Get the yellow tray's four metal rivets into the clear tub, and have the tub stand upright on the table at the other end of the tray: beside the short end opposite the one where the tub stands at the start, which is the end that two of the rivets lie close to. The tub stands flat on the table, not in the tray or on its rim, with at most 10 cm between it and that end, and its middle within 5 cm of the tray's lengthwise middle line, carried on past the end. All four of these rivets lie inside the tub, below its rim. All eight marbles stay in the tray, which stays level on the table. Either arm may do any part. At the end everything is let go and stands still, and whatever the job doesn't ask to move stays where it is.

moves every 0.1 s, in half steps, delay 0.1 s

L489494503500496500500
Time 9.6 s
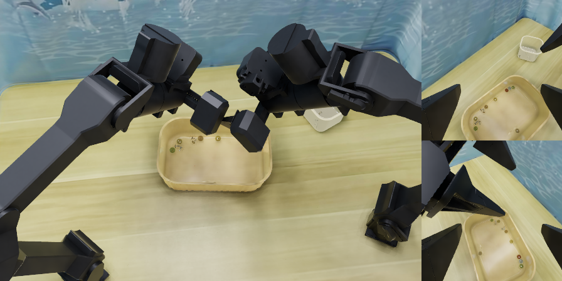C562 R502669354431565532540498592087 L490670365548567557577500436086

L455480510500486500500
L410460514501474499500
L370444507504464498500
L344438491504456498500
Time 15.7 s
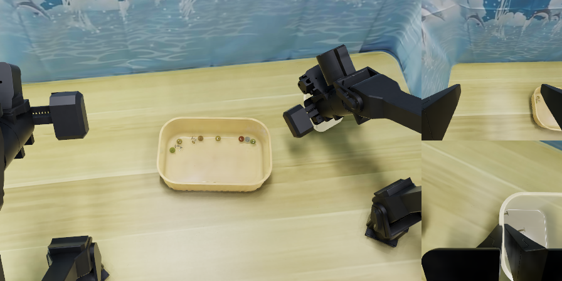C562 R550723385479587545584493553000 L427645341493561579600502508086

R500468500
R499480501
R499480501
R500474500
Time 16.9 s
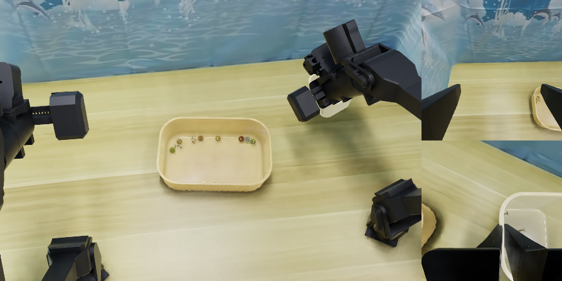C562 R550707386479587545584493553000 L427645341493561579600502508086

R500472500
R499484501
R499494501
hold
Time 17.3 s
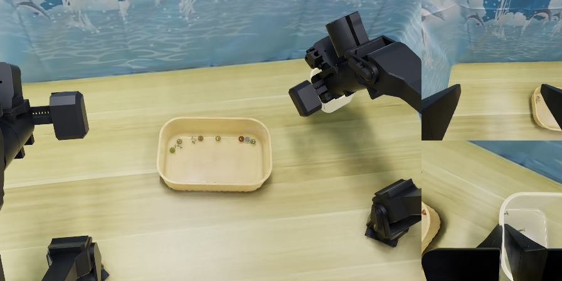C562 R550703386479587545584493553000 L427645341493561579600502508086

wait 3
R493498502500498500500
R478490506500492500500
R454482511500486500500
R428472518500478500500
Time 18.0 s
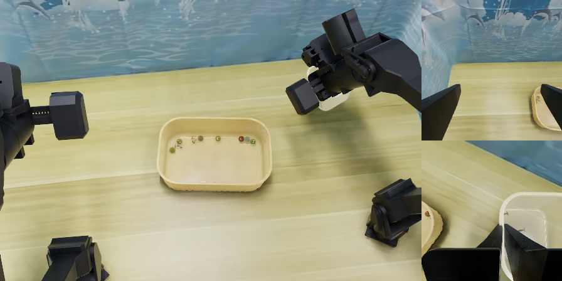C562 R546701387477587544582493557000 L427645341493561579600502508086

R403470519500470500500
R382470515500466500500
R362470508500462500500
R346476498500458500500
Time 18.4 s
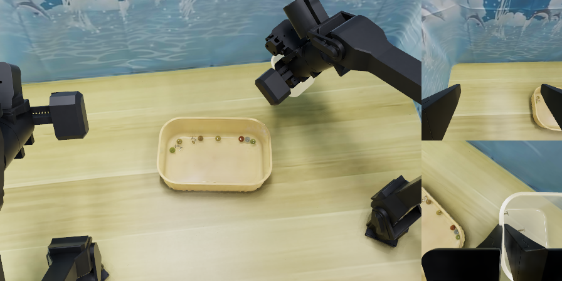C562 R526696390469587539569493572000 L427645341493561579600502508086

R334482482500456500500
R328492465500456500500
R326500447500454500500
R331510432500456500500
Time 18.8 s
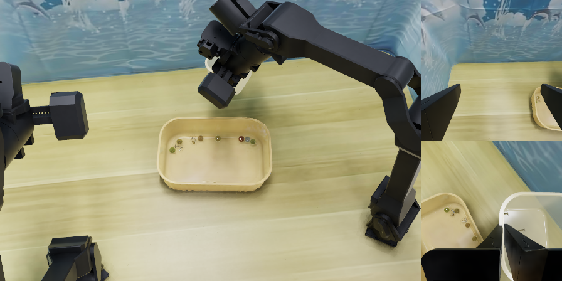C562 R493694385459587527544493589000 L427645341493561579600502508086

R342518418500458500500
R358526409501460501500
R378528405501464501500
R399526409500468500500
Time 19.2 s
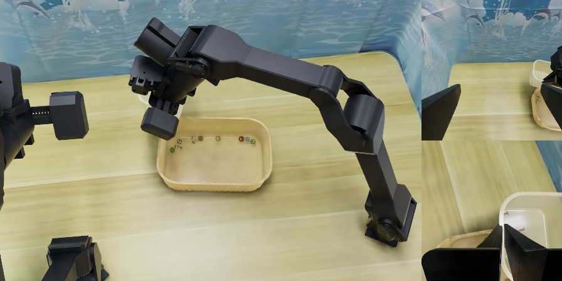C562 R459699365452587512513493599000 L427645341493561579600502508086

R421524421500474500500
R446520438500480500500
R469514463500490500500
R490504488
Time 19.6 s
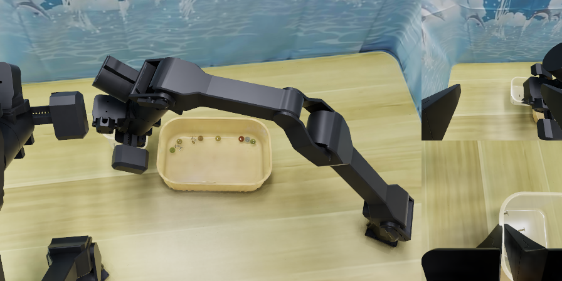C562 R448704353451587505499494600000 L427645341493561579600502508086

hold
hold
hold
hold
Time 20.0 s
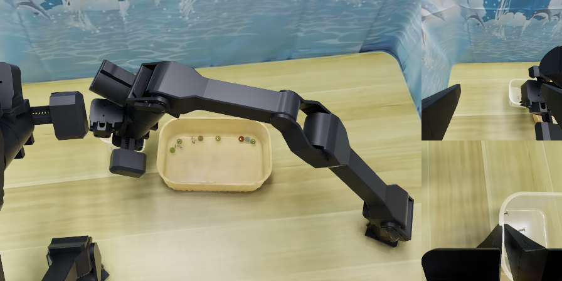C562 R447704352451587505499494600000 L427645341493561579600502508086

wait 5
R499512499
R499524501
R499532499
R500526500
R499524499
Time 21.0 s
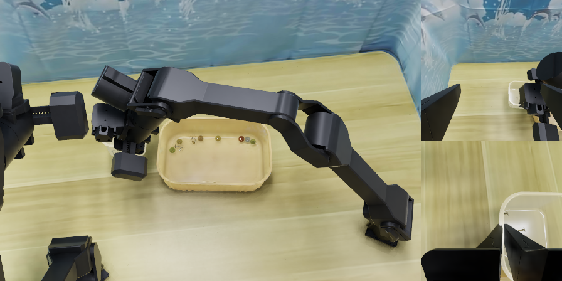C562 R447709352451587505499494600000 L427645341493561579600502508086

R500526500
R500530503
R500530500
R497528500
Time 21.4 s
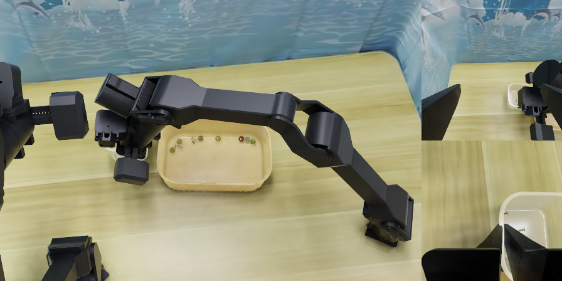C562 R448714352451587505499494600000 L427645341493561579600502508086

R499530499
R499520499
R500522500
R500524500
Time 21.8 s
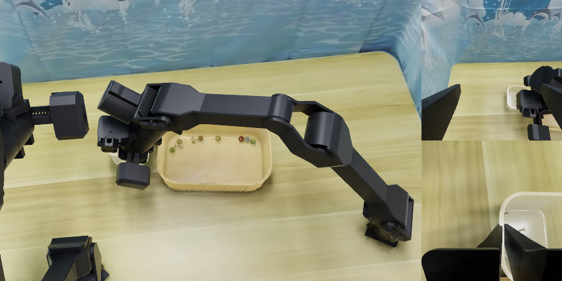C562 R448719352451587505499494600000 L427645341493561579600502508086

R500528500
R500524500
R499516501
R500514500
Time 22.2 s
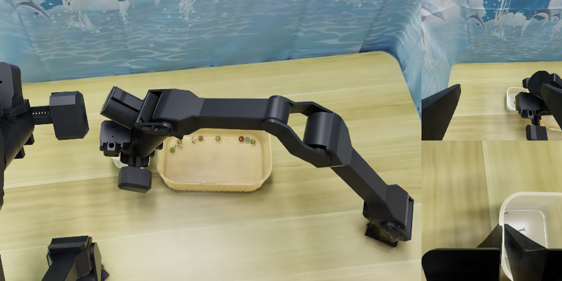C562 R448723352451587505499494600000 L427645341493561579600502508086

R499510501
R500512500
R501506499
R501508499
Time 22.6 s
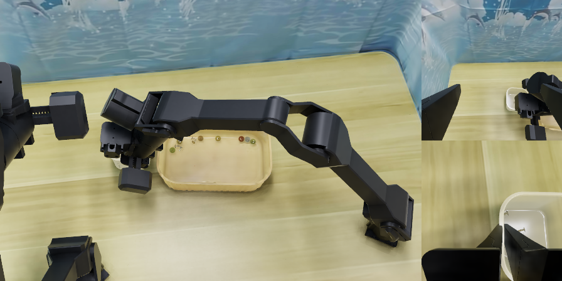C562 R447724352450587505499493600000 L427645341493561579600502508086

R500506500
R500506500
R500506500501498499514
R500504500501500499514
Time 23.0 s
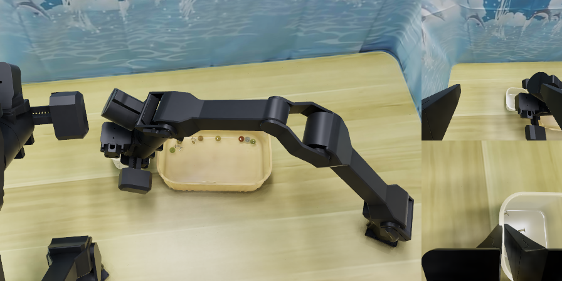C562 R447725352450587505499493600003 L427645341493561579600502508086

R501504499499500499508
hold
hold
hold
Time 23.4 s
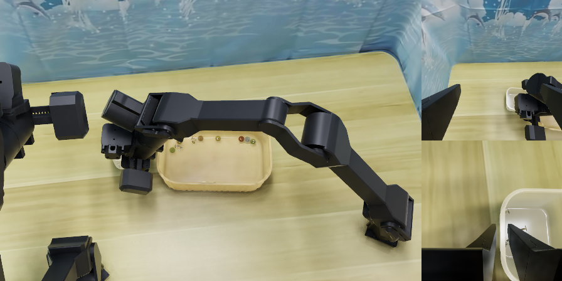C562 R448726352451587505499494600013 L427645341493561579600502508086

hold
R506490497
R513480498
R517474499
R510484498
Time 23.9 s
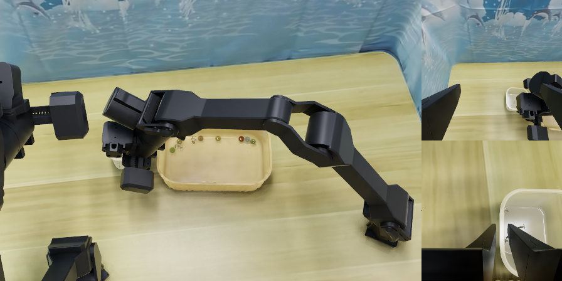C562 R449723352451587505499494600013 L427645341493561579600502508086

R510484498
R514482500
R514478500
R507488498
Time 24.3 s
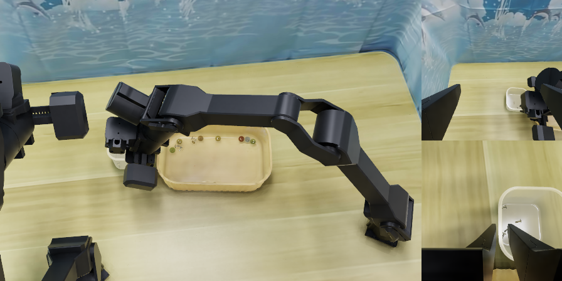C562 R451719352451587505499494600013 L427645341493561579600502508086

hold
hold
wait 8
R503492503
R513472507501502501500
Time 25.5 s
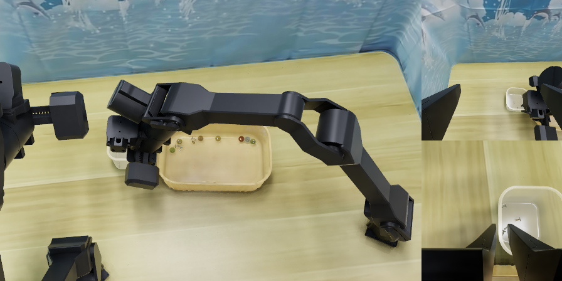C562 R452718352451587505499494600013 L427645341493561579600502508086

R527446515502508504500
R540418521502512507500
R556400522502514510500
R573384524502518510500
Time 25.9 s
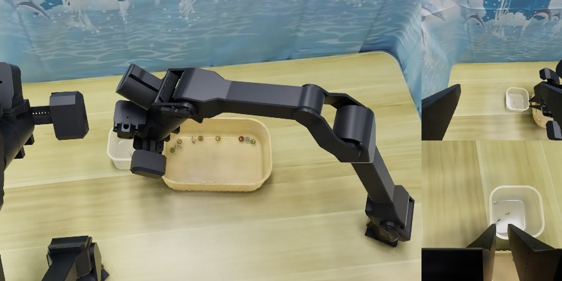C562 R458706355448585508504493600013 L427645341493561579600502508086

R591376522502520513500
R610372517502522513500
R623374511502522513500
R635380502500524514500
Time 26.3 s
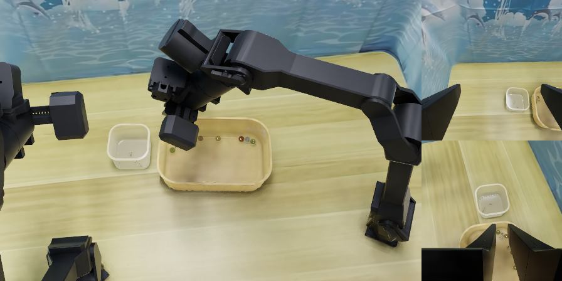C562 R479677359443580518520492598013 L427645341493561579600502508086

R643390494502524515500
R648404485502524515500
R649418475503524514500
R646434467502522515500
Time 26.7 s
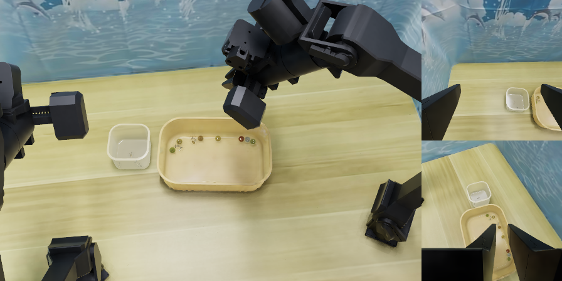C562 R504658358438574528535493593013 L427645341493561579600502508086

R639450463502522515500
R628466463502520513500
R613478461502518510500
R596486464502516510500
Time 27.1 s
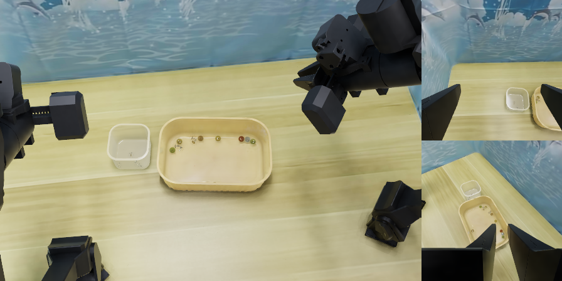C562 R531648351436567539549496587013 L427645341493561579600502508086

R578494469503512508500
R556498475502508507500
R532500486502506504500
R511500494
